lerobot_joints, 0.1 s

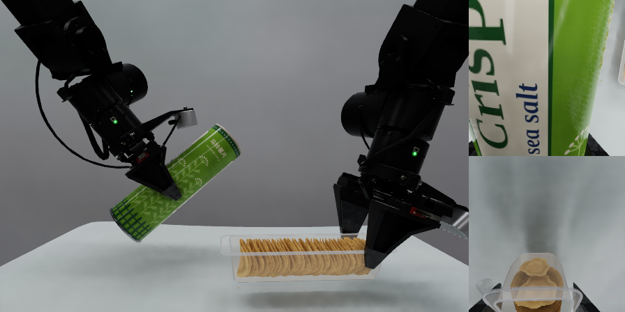R joints 17 105 57 -35 -17 104, 297 -159 61, 0 32 -95, -100 -6 -3, 55. L joints -16 108 69 -22 29 45, 389 91 116, 21 -59 -78, -94 -34 0, 67. Camera -23 -16 187, 100 2 -4, 2 -100 1
{"right_j1.pos": 17.1, "right_j2.pos": 104.9, "right_j3.pos": 57.5, "right_j4.pos": -35.0, "right_j5.pos": -17.1, "right_j6.pos": 103.7, "right_grip.pos": 62, "left_j1.pos": -16.1, "left_j2.pos": 108.5, "left_j3.pos": 69.1, "left_j4.pos": -21.6, "left_j5.pos": 29.3, "left_j6.pos": 45.1, "left_grip.pos": 76}

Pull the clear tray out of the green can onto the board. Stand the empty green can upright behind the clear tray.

{"right_j1.pos": 17.9, "right_j2.pos": 99.4, "right_j3.pos": 49.1, "right_j4.pos": -32.1, "right_j5.pos": -16.4, "right_j6.pos": 108.2, "right_grip.pos": 51, "left_j1.pos": -19.7, "left_j2.pos": 107.0, "left_j3.pos": 64.2, "left_j4.pos": -7.6, "left_j5.pos": 33.5, "left_j6.pos": 36.5, "left_grip.pos": 64}
